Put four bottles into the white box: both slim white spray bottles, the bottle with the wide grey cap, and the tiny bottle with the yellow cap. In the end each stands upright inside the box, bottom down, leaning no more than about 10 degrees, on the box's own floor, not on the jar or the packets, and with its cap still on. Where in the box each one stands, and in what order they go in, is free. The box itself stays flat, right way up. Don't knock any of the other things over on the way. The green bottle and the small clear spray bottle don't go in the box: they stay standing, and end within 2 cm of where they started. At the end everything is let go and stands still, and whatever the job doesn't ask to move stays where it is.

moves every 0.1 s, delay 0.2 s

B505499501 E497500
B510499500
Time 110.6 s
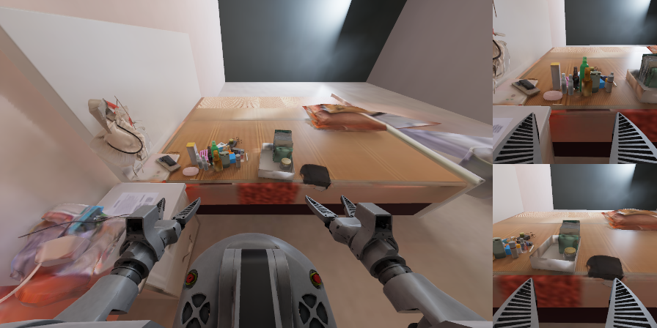C542 R572612327502542591600498499119e555561165 L443611325500537593600499500119e445558162 E500542

B514498500
B518497500
B520497500
B521496500
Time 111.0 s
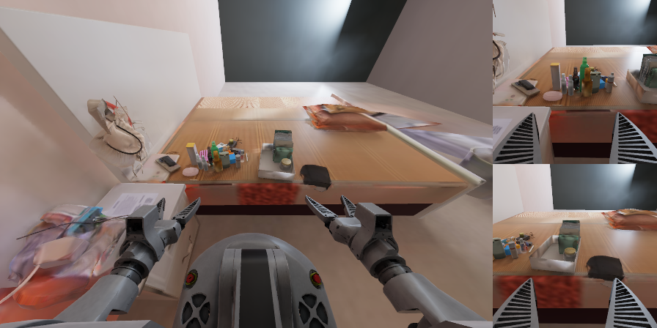C542 R572612328502542591600498499119e555561166 L443611326500537593600499500119e445558163 E500542

B521496500
B521496500
B521496500
B521496500
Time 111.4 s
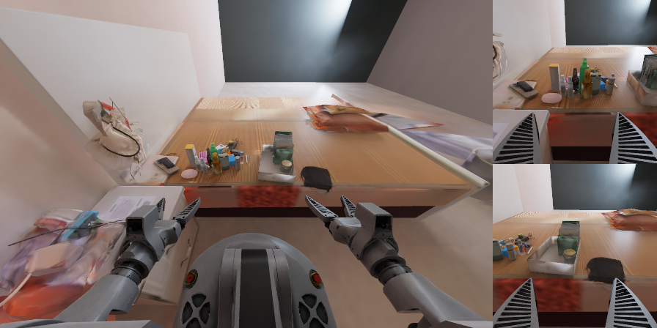C541 R571610329503542591600498497119e552559167 L442610329502537593600499499119e441557166 E500542

B521496500
B521496500
B522496500
B522496500
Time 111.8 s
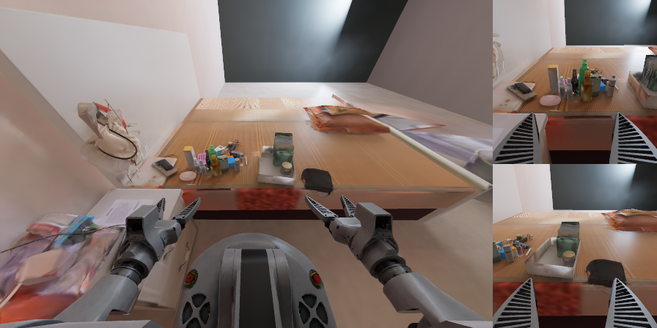C541 R570612329503542591600498497119e550561167 L440612328502537593600499498119e440558166 E500542

B522496500
B521496500
B521496500
B521496500
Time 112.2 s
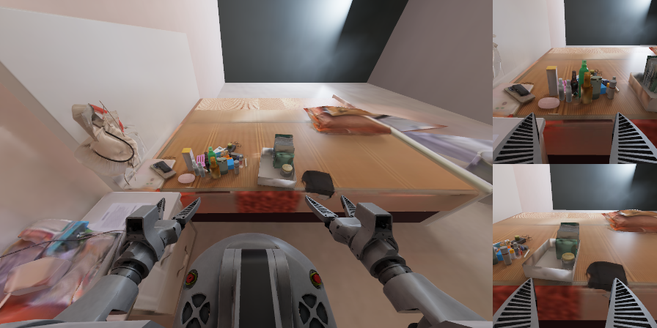C542 R570609329503542591600498497119e551559167 L441609329502537593600499498119e440556166 E500542

B521496500
B521496500
B521496500
B521496500
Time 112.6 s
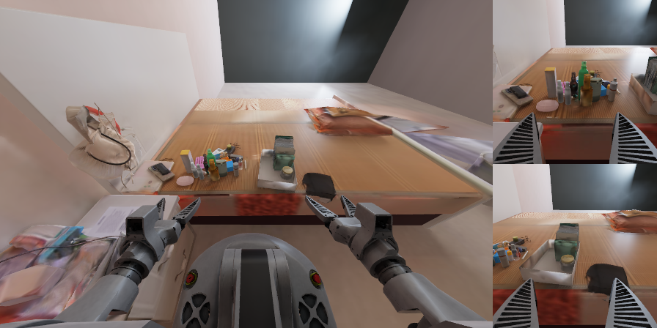C542 R571609329503542591600498498119e553558167 L442608327501537593600499499119e443555165 E500542

B521496500
B521496500
B521496500
B521497500
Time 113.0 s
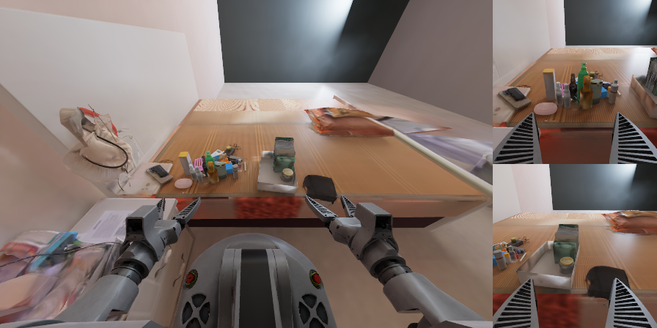C542 R569609326503542591600498498119e551558164 L440608325501537593600499500119e441555162 E500542

B521497500
B521496500
B521496500
B522496500
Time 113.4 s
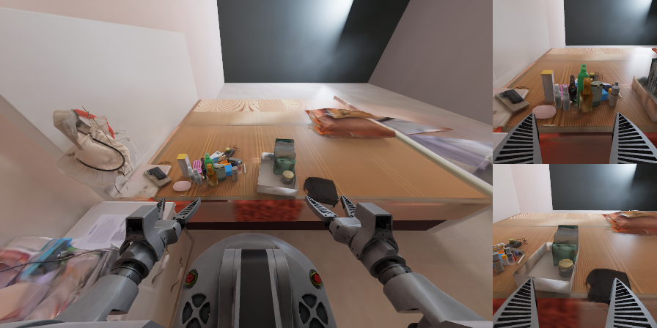C541 R569609329502542591600498498119e552558167 L440608328501537593600499500119e441555165 E500542

B522496500
B522496500
B521496500
B521496500
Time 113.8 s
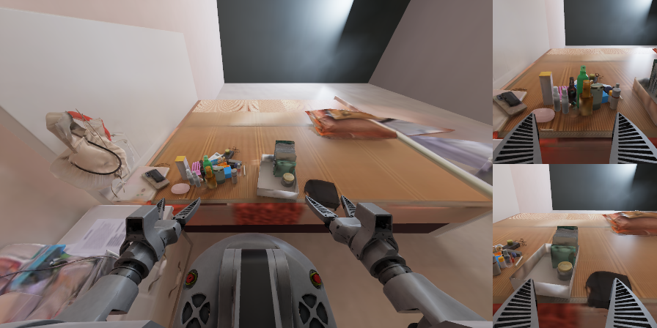C542 R570610328503542591600498498119e551559165 L441609327501537593600499499119e441556164 E500542

B521496500
B521496500
B521496500
B521496500
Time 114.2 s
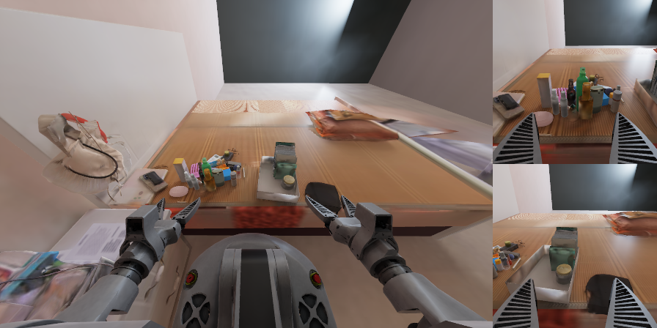C542 R571610328502542591600498498119e553559166 L442610326501537593600499500119e443557163 E500542

B521496500
B521496500
B521496500
B521496500
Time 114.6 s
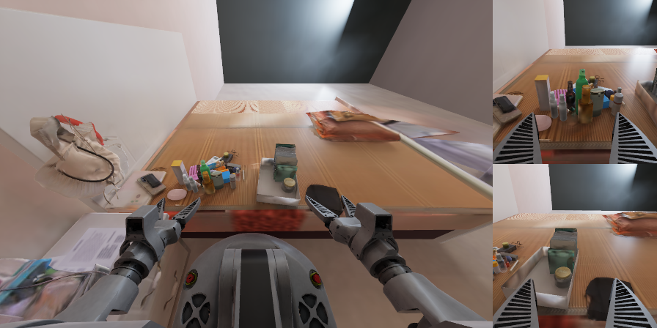C542 R568606329503542591600498498119e550555167 L439605328501537593600499499119e440552165 E500542

B517497500
B512497500
B507498500
hold
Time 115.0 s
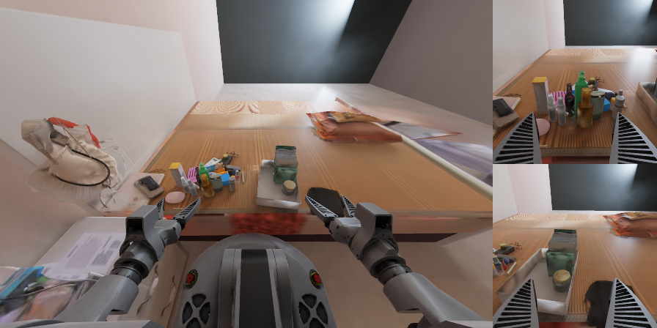C541 R571608326503542591600498498119e553557164 L442608325501537593600499499119e443555162 E500542

hold
hold
hold
L493505511497502500482
L487511523493505501482
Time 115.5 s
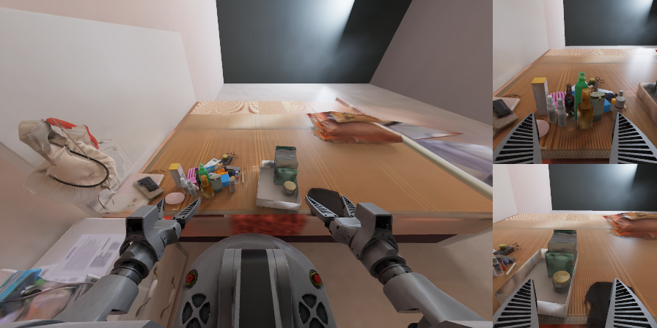C541 R573608329502542591600498499119e556557166 L444607327500537593600499500119e444557166 E500542

L486508532493506500465
L486506535493506500474
L487505533494506500489
L488504532495506500476
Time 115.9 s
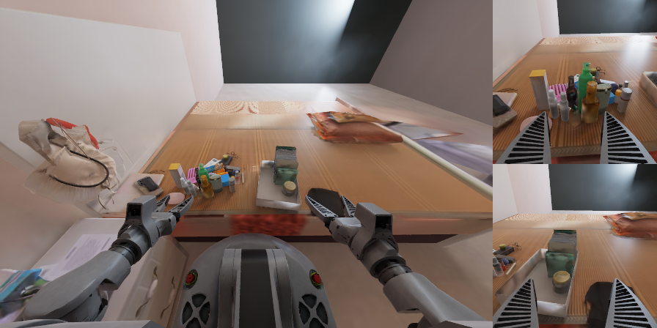C541 R573608329502542591600498499119e556557166 L437614335506548587600500493070e437571176 E500542

L488506528495505501474
L490505524496504501489
L492504520497503500500
L494502514498502500500e478502522
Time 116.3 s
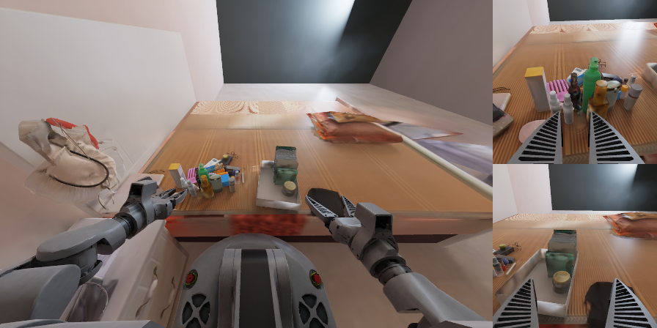C541 R573608329502542591600498499119e556557166 L432617345512555583599499486044e425584193 E500542

L494501511498502500485e479499518
L493503509497502501485
L495503509498502500493
L497501508
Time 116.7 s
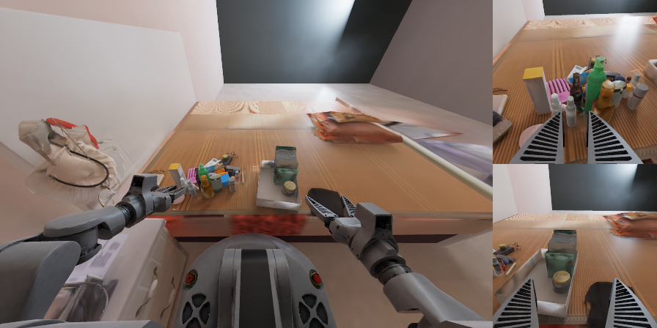C541 R573608329502542591600498499119e556557166 L430619350514558580599499484028e418586201 E500542

L497501506499501500500
L498501506e487496509
L497501506499501500500e486494509
L495501505499501501500
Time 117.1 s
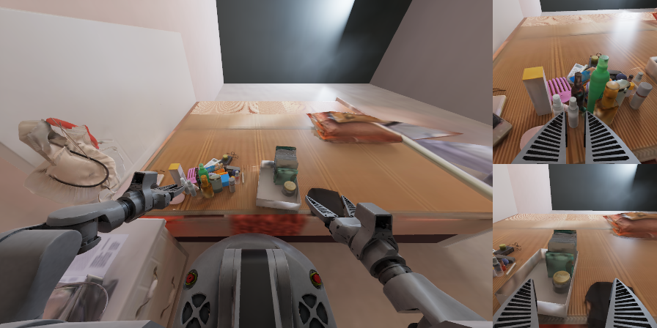C541 R573608329502542591600498499119e556557166 L429620352516560579598498482028e414586206 E500542

L496501505
L498500503
hold
hold
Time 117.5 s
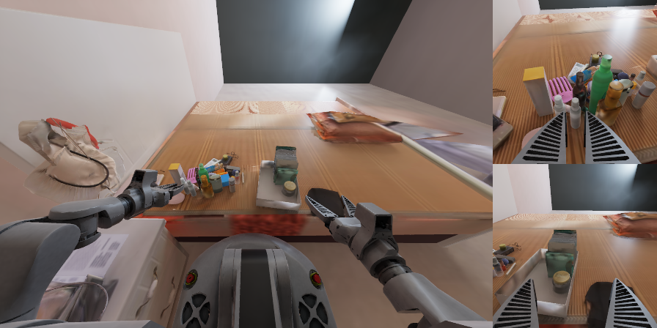C541 R573608329502542591600498499119e556557166 L428620353516560578598499481028e411585209 E500542

hold
L503509512499500499500
L505519524
L503521530
L500518532
L500515527e492501521
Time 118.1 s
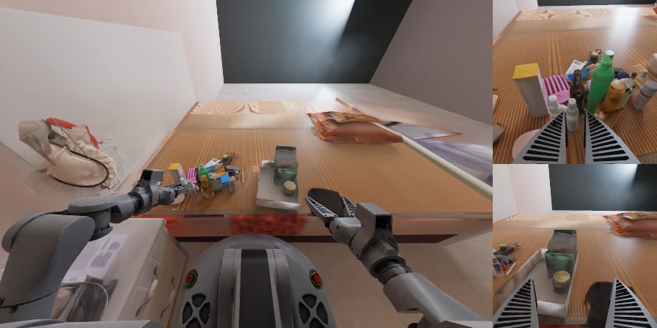C541 R573608329502542591600498499119e556557166 L431628362517562577598497481028e410587215 E500542

L500512523e492499517
L501507515
L500503509
L500500505501500500495
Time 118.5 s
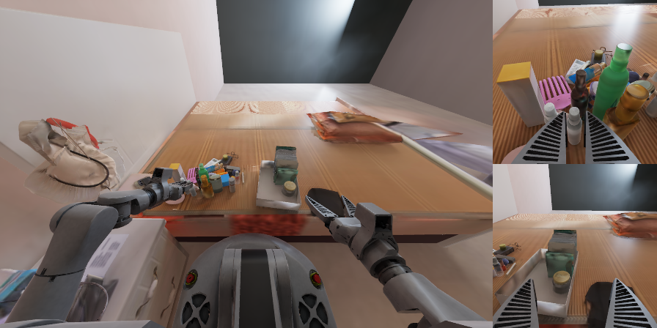C541 R573608329502542591600498499119e556557166 L431633369516562577598498481028e408587221 E500542

L500500503501500500495
L500499502500500500490
L499500501500500500490
L499500500500500500491
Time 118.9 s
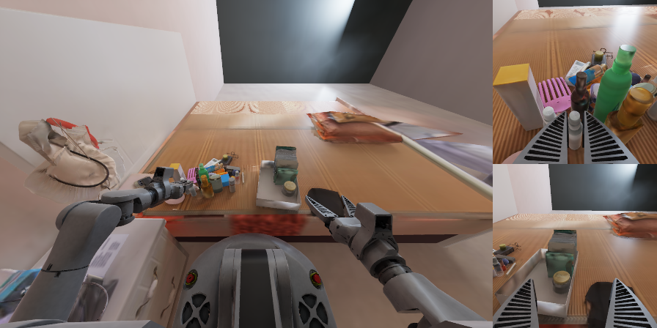C541 R573608329502542591600498499119e556557166 L431633370516561578598498481019e408588222 E500542

L500500500500500500491
L500500500500500500495
L500500500500500500495
L501486497500500500495
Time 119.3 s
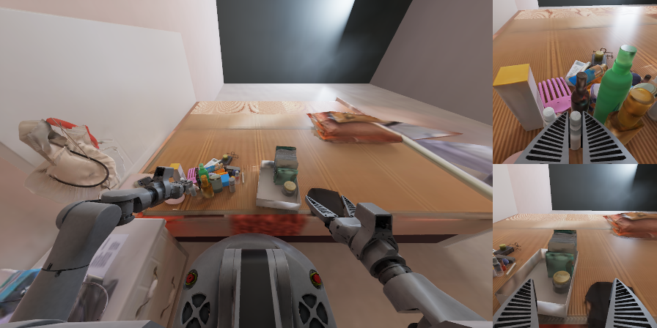C541 R573608329502542591600498499119e556557166 L431633370516561578598498481018e408588222 E500542

L502471495500500500505
L507459491
L511455486e501502506
L512460485e487489502
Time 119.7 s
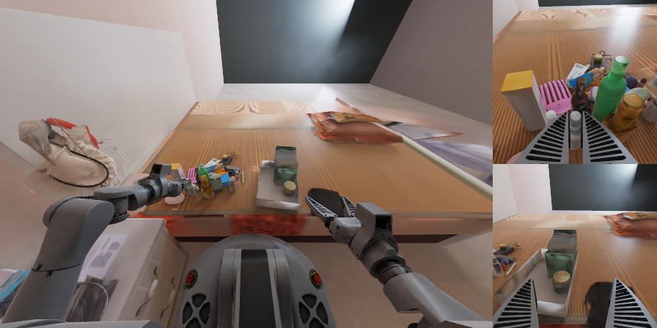C541 R573608329502542591600498499119e556557166 L432621366516561577598497481018e407587223 E500542

L509467487
L502483493
L499496497e492492499
Le496496499
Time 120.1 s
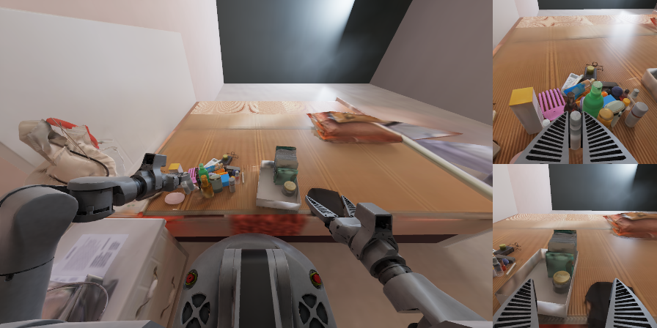C541 R573608329502542591600498499119e556557166 L435611362517561578598498481018e404584223 E500542

hold
hold
hold
L505498487500502500500
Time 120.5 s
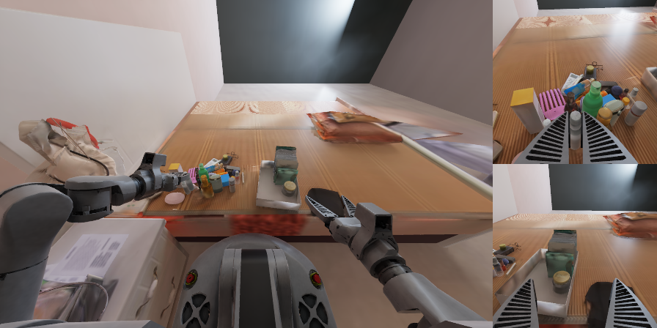C541 R573608329502542591600498499119e556557166 L435611362516561578598498481018e403582221 E500542

L512495473500504501500
L514497475500504500500
L521500479499504500500e490481480
L528498480500505500500e488479483
L530497478500506501500
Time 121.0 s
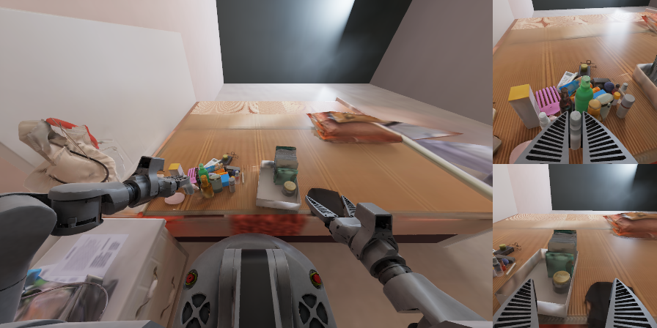C541 R573608329502542591600498499119e556557166 L440609354520561577597498477018e402580215 E500542

L534499485500505500500
L537499494500505500500e490494512
L539498499500505500500e484489520
L522498501500503501500
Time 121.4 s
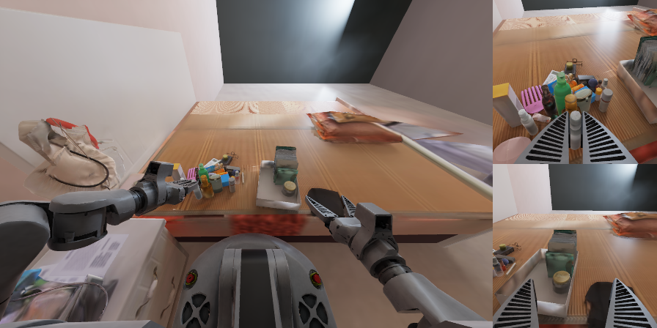C541 R573608329502542591600498499119e556557166 L454609348525561575595498470018e400576214 E500542

L522497506501503501500
L531498509501504500500e485489531
L535495512501505500500e481482539
L519497509501503501500
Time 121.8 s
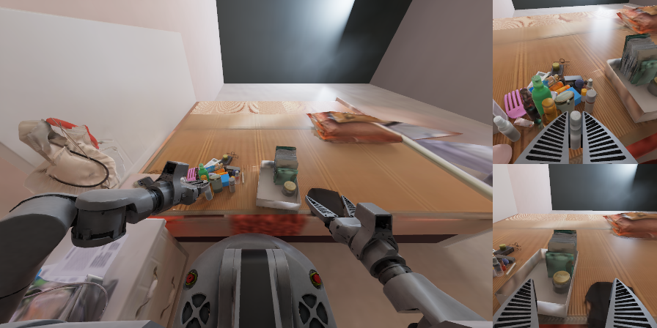C541 R573608329502542591600498499119e556557166 L466609349529561574594498465018e395573222 E500542

L518495514502503501500
L526498518501504500500e492489542
L530494523501504500500e492487550
L515493517
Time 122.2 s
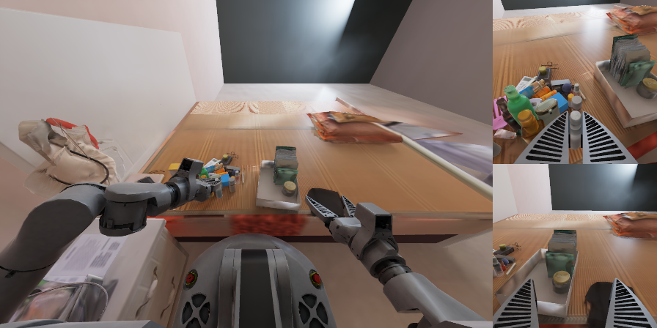C541 R573608329502542591600498499119e556557166 L477610353533562571591497460018e391570234 E500542

L514490521503502501500
L524497522501504500500
L526492529502504500500
L515490522
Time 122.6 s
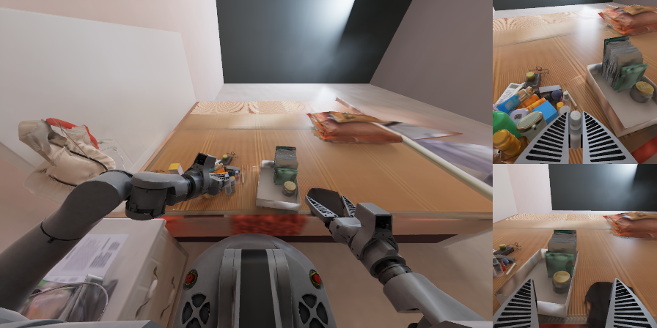C541 R573608329502542591600498499119e556557166 L486610359536562569589497455018e391568249 E500542

L516491520502502500500e506497529
L525498521500504500500e510499536
L527492529501504500500
L516491521
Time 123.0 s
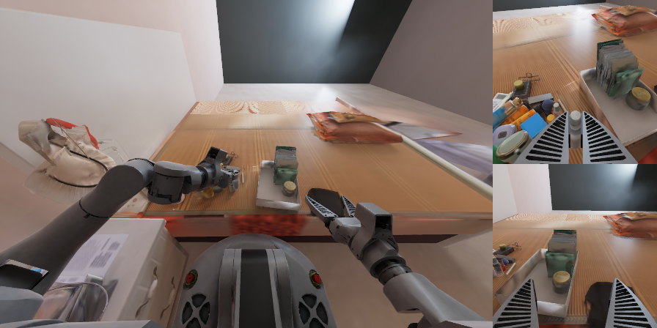C541 R573608329502542591600498499119e556557166 L495610366539562568587497452018e394569262 E500542

L516492520502502500500
L523498522501503501500
L529495526502504500500e517497534
L518492519502503500500e508492523
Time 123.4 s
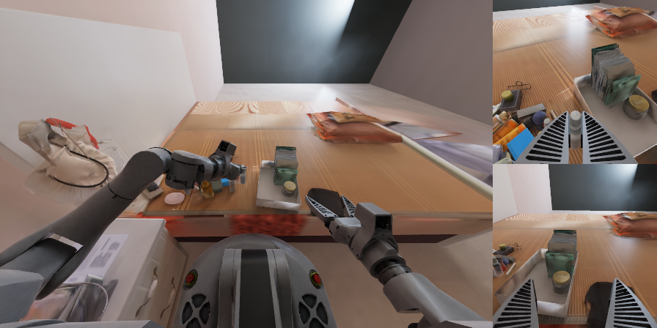C541 R573608329502542591600498499119e556557166 L503610374542562566585497448018e399570273 E500542

L516492520502502500500
L524496523501503500500
L529495526501504500500
L518494518501503500500
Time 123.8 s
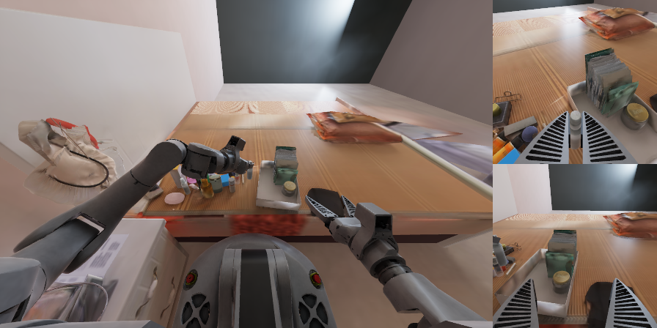C541 R573608329502542591600498499119e556557166 L512609381545562565583498444018e405569283 E500542

L518495517501503500500e510489520
L524499521501504501500e515488525
L527493528502504500500
L518492519
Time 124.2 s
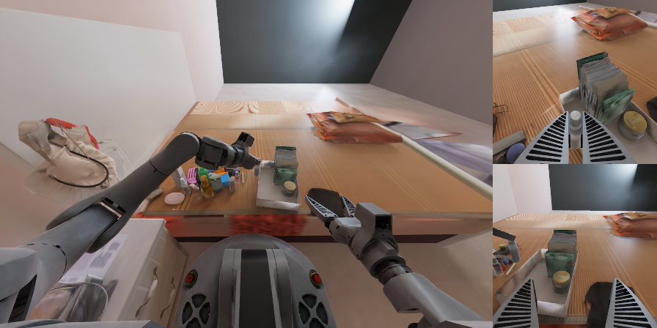C541 R573608329502542591600498499119e556557166 L521610388548562562580498440018e411567291 E500542

L518497518501502500500
L524503521501503500500
L529503525501504500500
L521513520
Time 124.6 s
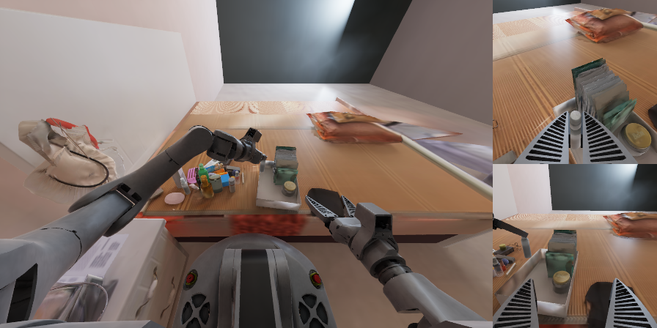C541 R573608329502542591600498499119e556557166 L530611396551561560577498437018e417565298 E500542

L513523514
L509531509
L506534506
L504536503
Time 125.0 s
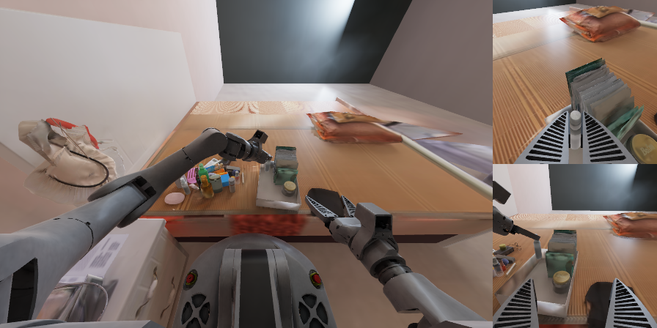C541 R573608329502542591600498499119e556557166 L536619402552561560576499435018e423564302 E500542

L502525501
L501515500
L501511501
L501510500
